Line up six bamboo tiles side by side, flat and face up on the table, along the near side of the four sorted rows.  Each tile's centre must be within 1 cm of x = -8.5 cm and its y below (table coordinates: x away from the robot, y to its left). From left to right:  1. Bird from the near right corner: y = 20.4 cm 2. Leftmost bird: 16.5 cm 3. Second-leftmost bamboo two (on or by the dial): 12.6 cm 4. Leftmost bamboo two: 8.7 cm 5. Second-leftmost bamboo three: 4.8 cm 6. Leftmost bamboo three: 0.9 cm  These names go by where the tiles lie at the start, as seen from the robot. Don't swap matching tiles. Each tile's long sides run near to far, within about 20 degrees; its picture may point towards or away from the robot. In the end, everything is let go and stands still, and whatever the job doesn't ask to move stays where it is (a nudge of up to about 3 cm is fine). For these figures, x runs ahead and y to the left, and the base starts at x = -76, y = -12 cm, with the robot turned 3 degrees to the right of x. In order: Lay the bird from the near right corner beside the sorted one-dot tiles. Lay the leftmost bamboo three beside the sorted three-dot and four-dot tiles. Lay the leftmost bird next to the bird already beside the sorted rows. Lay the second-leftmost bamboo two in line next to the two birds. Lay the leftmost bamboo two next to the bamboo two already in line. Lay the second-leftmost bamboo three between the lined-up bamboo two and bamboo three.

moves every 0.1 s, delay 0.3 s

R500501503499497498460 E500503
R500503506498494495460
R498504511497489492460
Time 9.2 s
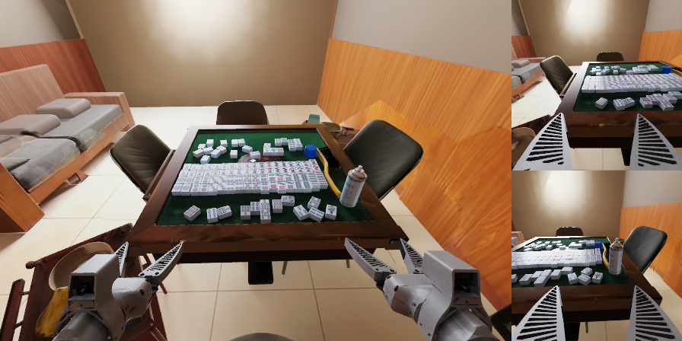C536 R572610327499536593600502500119e553562165 L439613324498538593600502502118e443558162 E500536

R497504514496486490483
R496504516496485490492
R496504517496484489500
R496504517496484489500
R496504516496484489500
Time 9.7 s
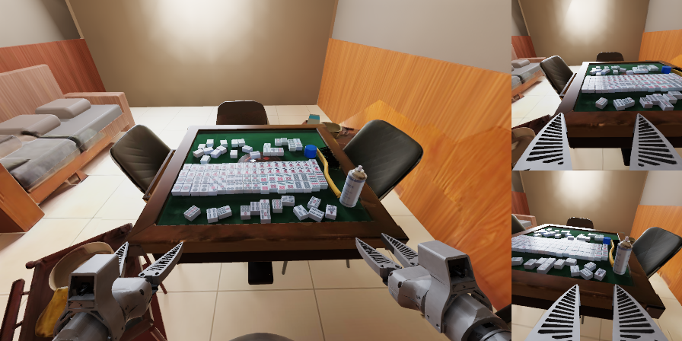C536 R573613331490542590598490516057e564571170 L439613324498538593600502502118e443558162 E500536

R497505516495484489500e559517536
R498506516495484488500e559510539
R498506516496484488500
R499505516496485488500
R500505516495485488500
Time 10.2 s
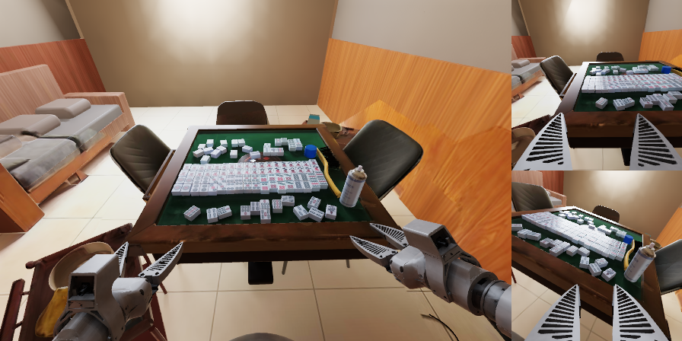C536 R571616338475553581586474544057e589583185 L439613324498538593600502502118e443558162 E500536

R500505516495484488500
R501504517496484488500
R501504517496484488500
R500503517496484488500
R499504516496484488500
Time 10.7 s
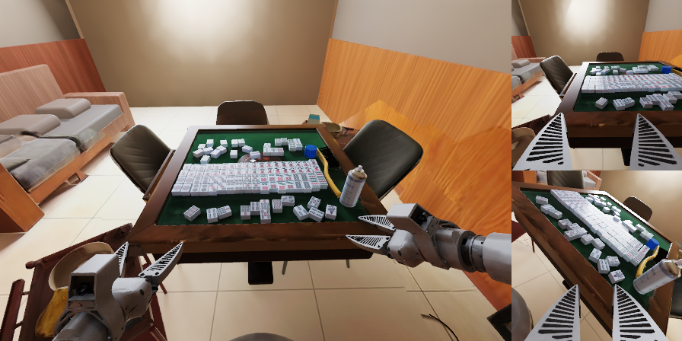C536 R571621345467566567564464567057e612582207 L439613324498538593600502502118e443558162 E500536

R500505516496484487500
R500505516496484487500
R501503517496485488500
R501502517496485488500
R502501518496484488500
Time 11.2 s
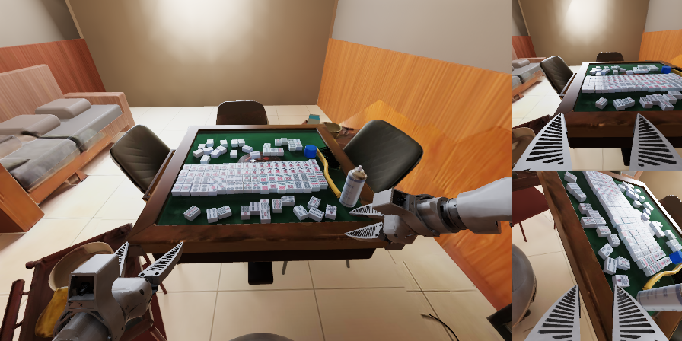C536 R571625351465578552535460585057e627570229 L439613324498538593600502502118e443558162 E500536

R502500518497484487500e507467547
R505497522498484487500e496503545
R503489530499483487500e486527549
R499486536499480486500e479533557
R495486538499478486500e475528563
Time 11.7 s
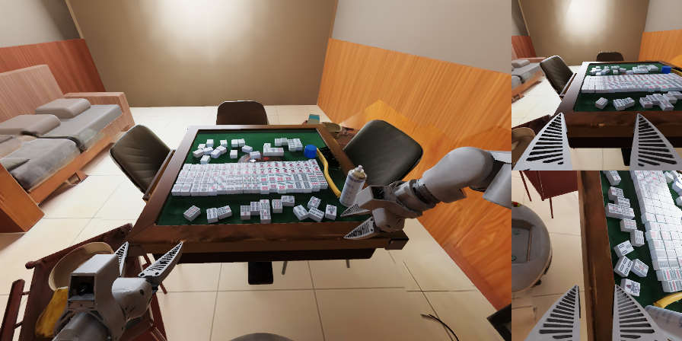C536 R571632354470589533505467594057e633555250 L439613324498538593600502502118e443558162 E500536

R493485538499478486500e479505564
R493485536499480487500e486480559
R499484536499482487500e490465554
R503483536500482487500e488460551
R503483536500482487500e485459549
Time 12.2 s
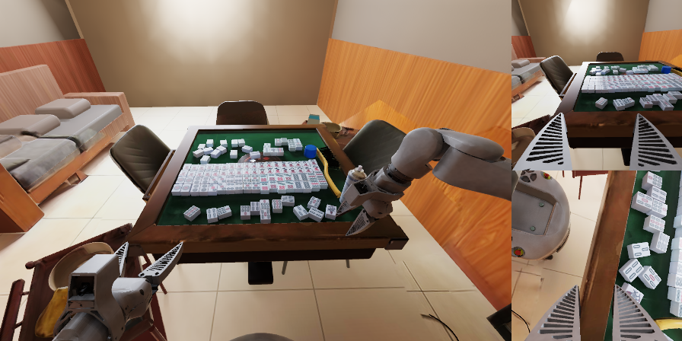C536 R571637360481597518472477593057e626562269 L439613324498538593600502502118e443558162 E500536

R502483536500483487500e481462546
R498483535501484489500
R496490528499483490500
R497499521500482492500
R496498521502481495500
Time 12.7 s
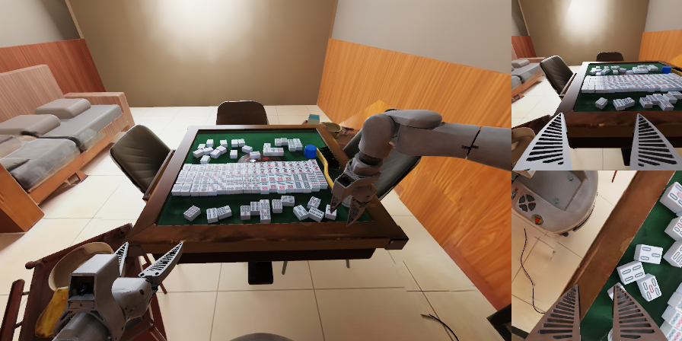C536 R573637370499600508443493582057e619548291 L439613324498538593600502502118e443558162 E500536

R499504517503481497500e492488510
R499505514503482498500e495486508
R499496513503488498500
R499498510502491499500
R500503508502490499500
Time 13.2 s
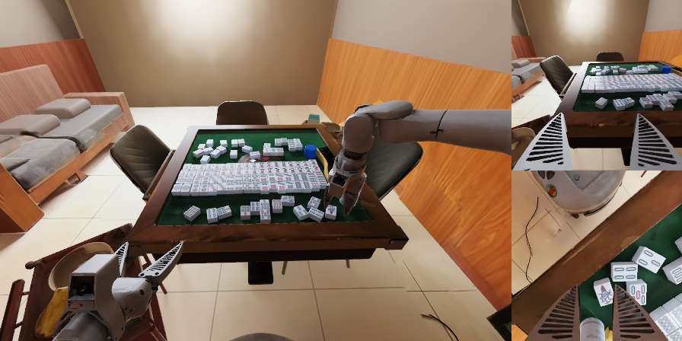C536 R572639379506599510419499559057e612542300 L439613324498538593600502502118e443558162 E500536

R501503507501491498500e497490505
R500503505501492499500e496488505
R498496508502494500500
R500498506501494499500
R501502505501493499500
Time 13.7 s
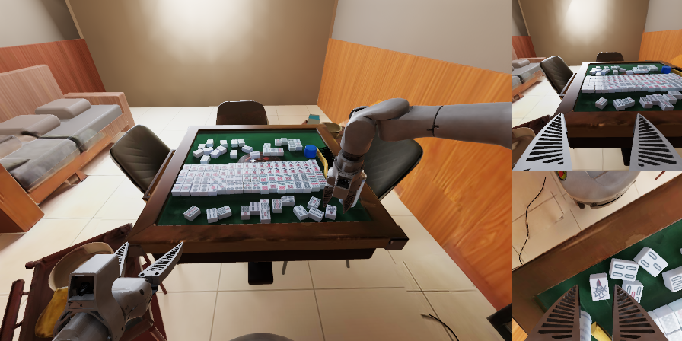C536 R572640383507599514410500545057e610539302 L439613324498538593600502502118e443558162 E500536

R500502505501494499500
R501502502500497499500e498494502
Re499494502
R498497502
R498498501
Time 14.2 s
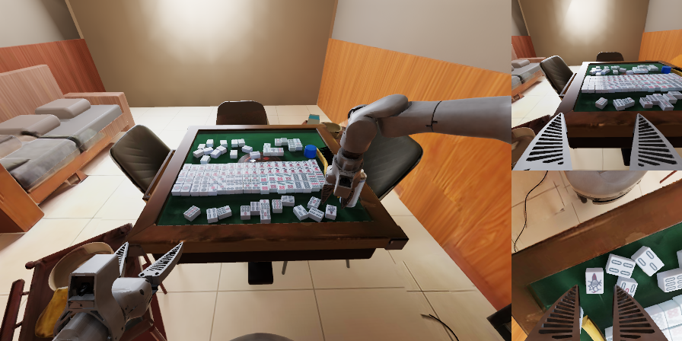C536 R572640385506598517407500536057e609537304 L439613324498538593600502502118e443558162 E500536

hold
hold
R499502500
R501504501
R502509502
R504513503
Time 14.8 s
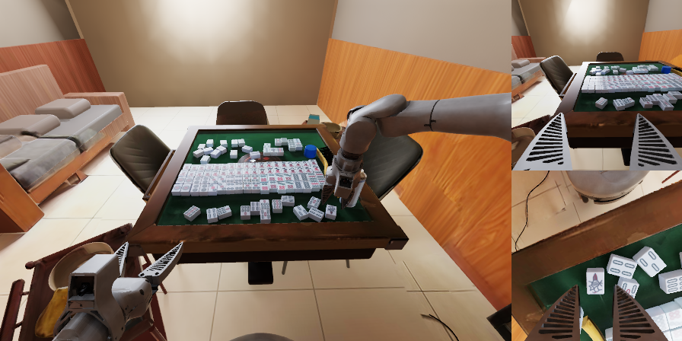C536 R572640386506598517406500535057e609536304 L439613324498538593600502502118e443558162 E500536

R504515501
R503516500
R503516499
R503515499
R503512499
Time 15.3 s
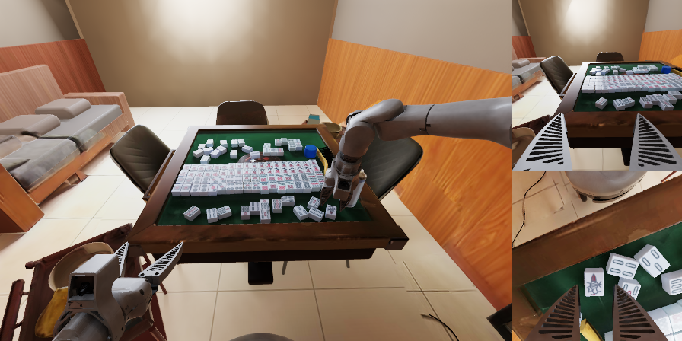C536 R572644387505598517406499535057e607538305 L439613324498538593600502502118e443558162 E500536

R503509500
R503506500
R503504500
R503503500500500499471
R503502501501500499471
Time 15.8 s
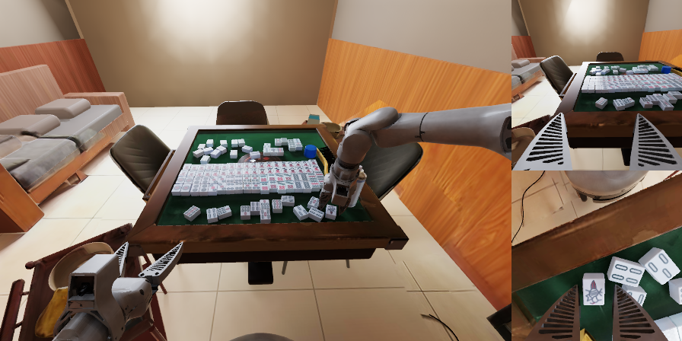C536 R572649387505599516406499535057e607540305 L439613324498538593600502502118e443558162 E500536

R503502500501500499488
R503502500500500500495
R503502500500500500495
R502502499500500500495
R502497498500500499505
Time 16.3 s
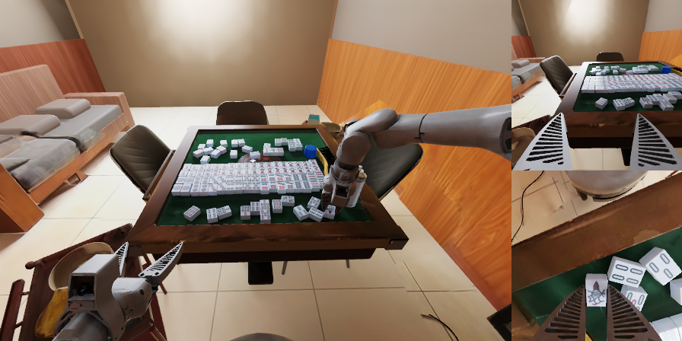C536 R572650387506598517406499535034e607540305 L439613324498538593600502502118e443558162 E500536

R502493498
R500482499
R498474500
R489474498500501501500
R480477496500502501500
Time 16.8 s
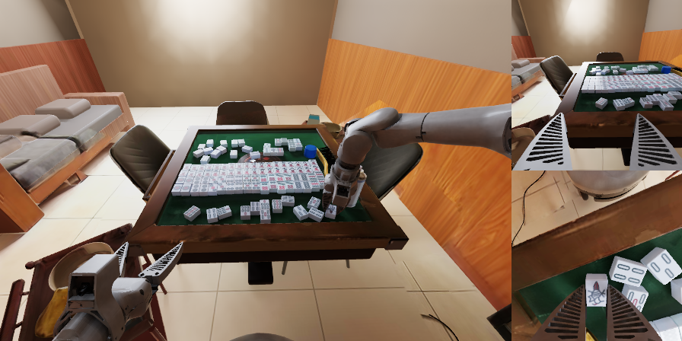C536 R573648387506598517406500534034e607539305 L439613324498538593600502502118e443558162 E500536

R471486495501504501500
R465494494501506500500
R462497492500506500500e487492510
R475498495500503501500e491490508
R476497497501503500500
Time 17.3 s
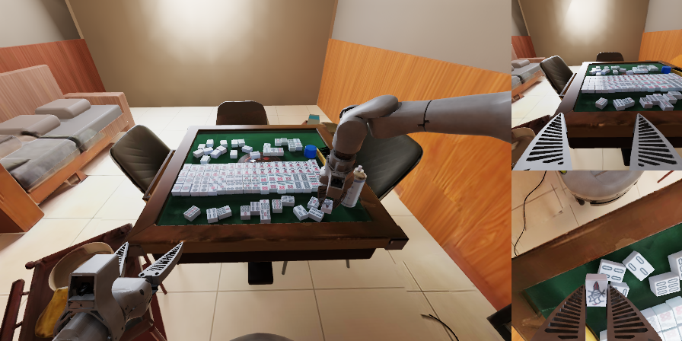C536 R565639384507598517408500539034e607535305 L439613324498538593600502502118e443558162 E500536

R469497495501505500500
R462498491500505500500
R475499494500503500500
R474500493500504500500e484489509
R468500491499506500500e479488511
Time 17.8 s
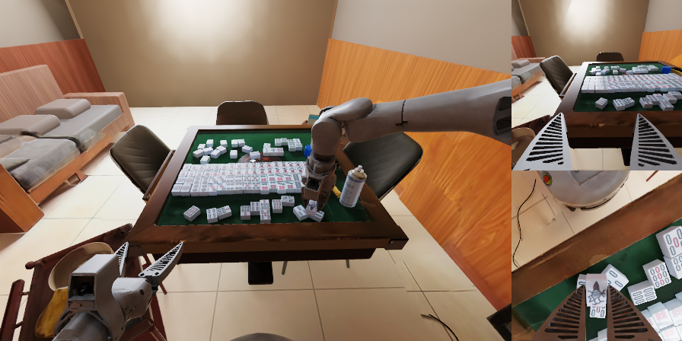C536 R550639381508598516412500547034e602533309 L439613324498538593600502502118e443558162 E500536

R461495494501505500500
R475497496
R475499494500503500500
R469500491499505500500e475492509
R462500490500506501500e470490510
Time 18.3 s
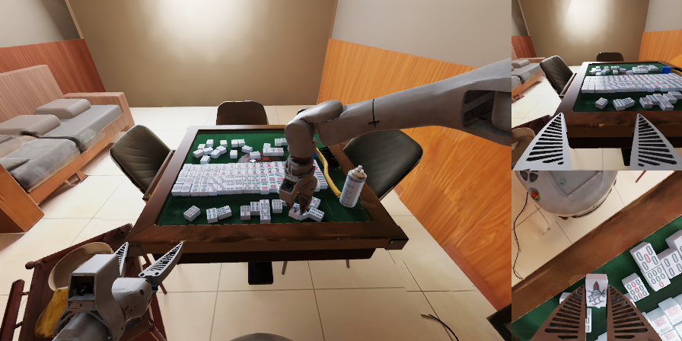C536 R536639377510598516416500554034e593530314 L439613324498538593600502502118e443558162 E500536

R476497498501503500500
R478497496501503500500
R475498494500504500500
R473500492499504500500e474494505
R478501493500504500500e477492504
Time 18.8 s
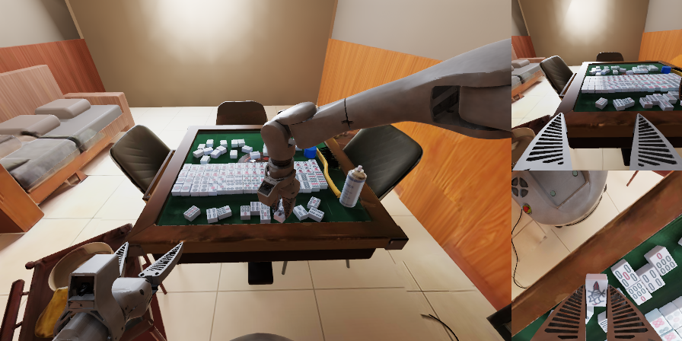C536 R523639374510598515420499560034e583528317 L439613324498538593600502502118e443558162 E500536

R482497498
R490498499
R491499498500501500500
R490499498499502500500e487492501
R490499496e487490501
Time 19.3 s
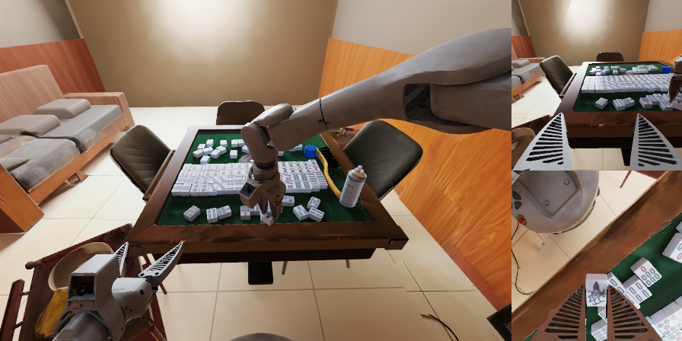C536 R513639371511598514424500564034e573527319 L439613324498538593600502502118e443558162 E500536

R492496501501501500500
R493498499
R494499499
R493499498
R493499498500502500500e491493500
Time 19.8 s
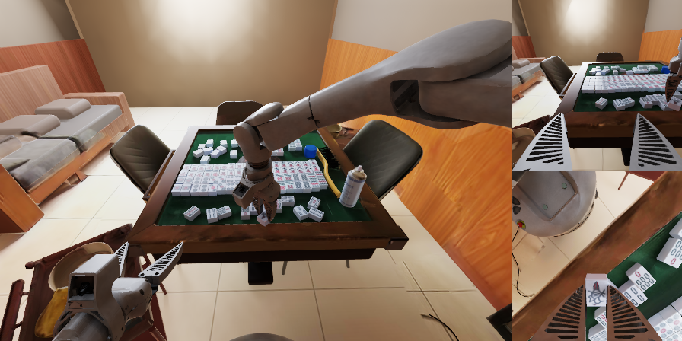C536 R509639370512598513425500566034e569525320 L439613324498538593600502502118e443558162 E500536

R495500498e493493500
R498498502
hold
hold
hold
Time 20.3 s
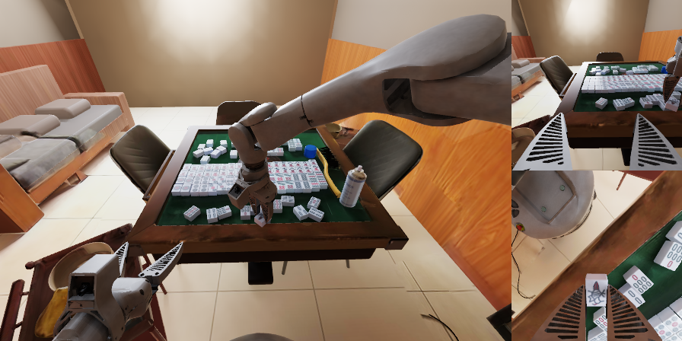C536 R507639369512598513426500567034e566524320 L439613324498538593600502502118e443558162 E500536

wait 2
B503498505
B507497511
B510495516
B513493518
B514492519
B514492519
B514492519
B514492519
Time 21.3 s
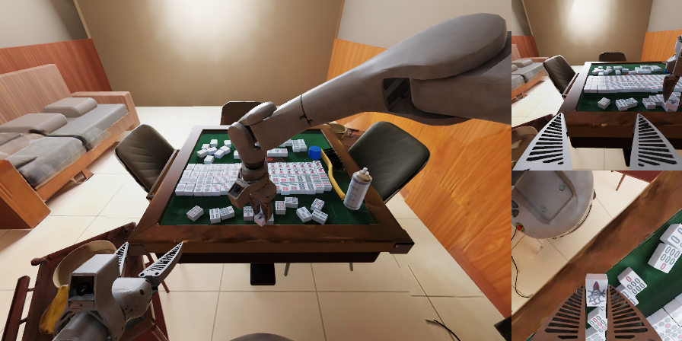C536 R506637370512598513426500568034e565521320 L438611325497538593600502502118e442557163 E500536

B514491520
B514491520
B514491520
B514491519
B514491519
